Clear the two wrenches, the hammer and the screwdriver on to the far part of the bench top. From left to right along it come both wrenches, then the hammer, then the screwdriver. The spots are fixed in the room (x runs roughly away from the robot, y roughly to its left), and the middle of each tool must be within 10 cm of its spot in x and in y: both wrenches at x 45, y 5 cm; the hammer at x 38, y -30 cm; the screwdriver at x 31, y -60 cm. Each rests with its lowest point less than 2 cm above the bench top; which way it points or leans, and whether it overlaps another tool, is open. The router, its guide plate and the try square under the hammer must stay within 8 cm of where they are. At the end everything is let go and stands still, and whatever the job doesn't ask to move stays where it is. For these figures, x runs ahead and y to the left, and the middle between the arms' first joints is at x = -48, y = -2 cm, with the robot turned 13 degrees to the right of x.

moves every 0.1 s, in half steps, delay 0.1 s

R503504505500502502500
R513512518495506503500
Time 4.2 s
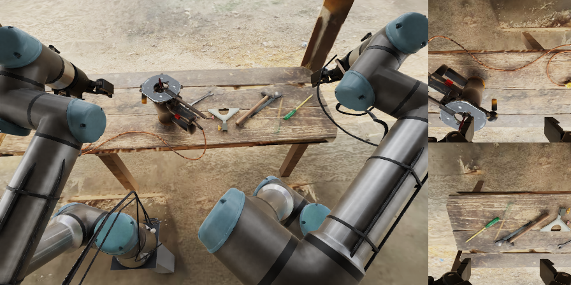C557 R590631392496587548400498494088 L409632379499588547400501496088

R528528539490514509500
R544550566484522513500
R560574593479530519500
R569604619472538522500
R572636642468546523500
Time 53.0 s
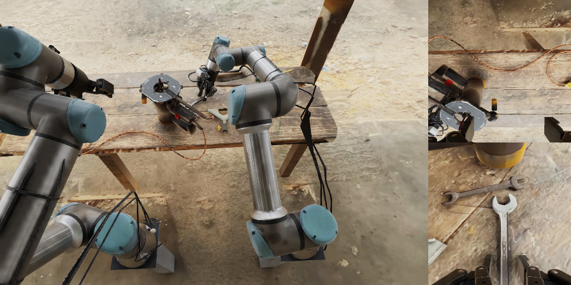C557 R482732472467591473437500578038 L409632379499588547400501496088

R483422515
R483424517
R484440513
R490464509
R493484503
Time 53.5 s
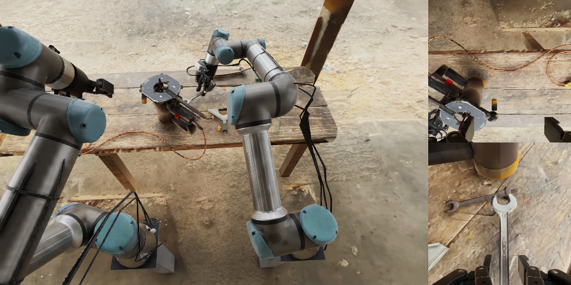C557 R480724473467591474437500577038 L409632379499588547400501496088

R496496501
hold
hold
hold
hold
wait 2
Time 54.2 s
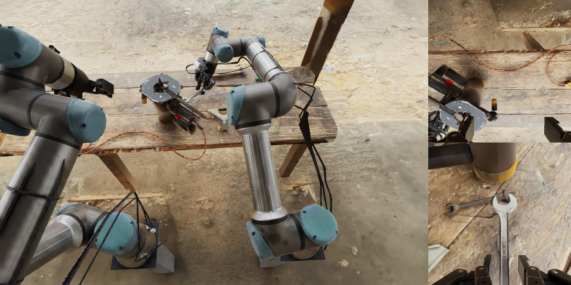C557 R480722474467591473437500578038 L409632379499588547400501496088

hold
R500500502
R494502509502506498490
R487504518503514496490
R477508531505524495490
R466512543505532495490
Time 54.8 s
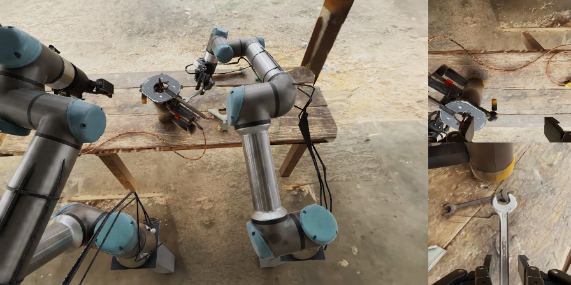C557 R479723475467591474439500579038 L409632379499588547400501496088

R459514554505542493490
R449516564507550493490
R442518571507558495490
R435516576507564497490
R428516579506568499490
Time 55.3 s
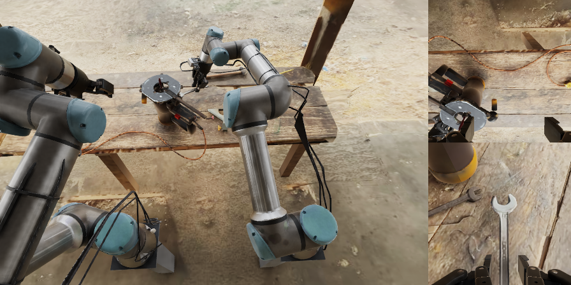C557 R472725483465593485458499591038 L409632379499588547400501496088

R424512581506570501490
R420510580505572505490
R418506578505572509490
R419504574504572511490
R422502568504570515490
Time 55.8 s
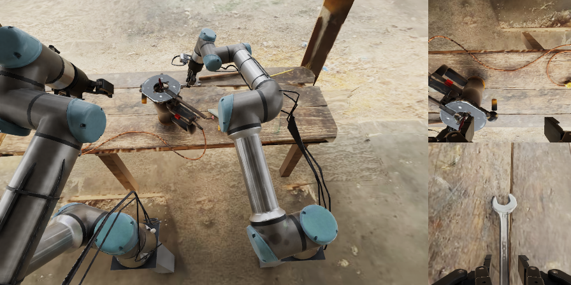C557 R460727495462592501493497600038 L409632379499588547400501496088

R425498561503566517490
R430496553501560516490
R438494546501554516490
R447494538501546516490
R459494530500536514490
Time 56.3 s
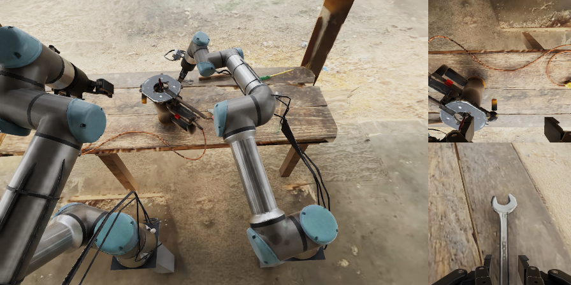C557 R449727503457589515527496596038 L409632379499588547400501496088

R470496521500526510490
R481496515501516506490
R488496508499510504490
R495498505
R497498504
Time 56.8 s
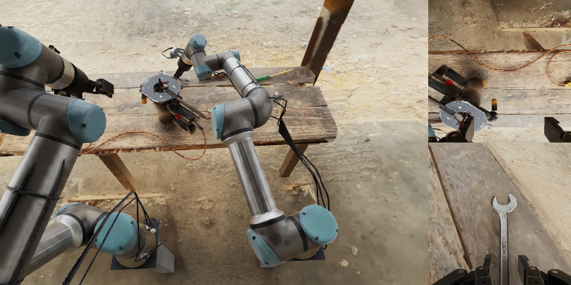C557 R445727506455587521540498592038 L409632379499588547400501496088

hold
hold
R500502502
R498504502
R495508503
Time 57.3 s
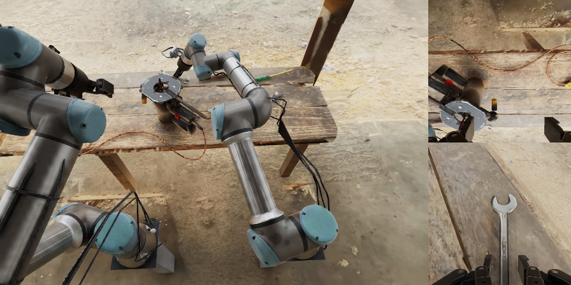C557 R444727507455587521540499591038 L409632379499588547400501496088

R495510503
R495510503
R495510503
R495508503
R495508503
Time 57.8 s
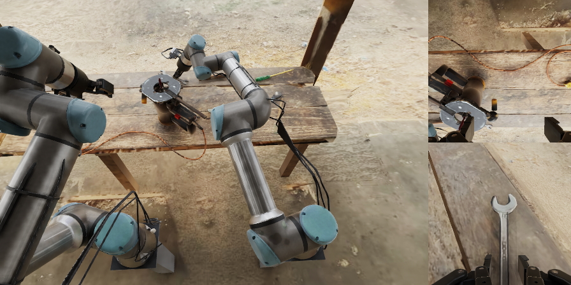C557 R444729507455587521540499591038 L409632379499588547400501496088

R498508502
R498506502
R498506502
R498506502
R497506504
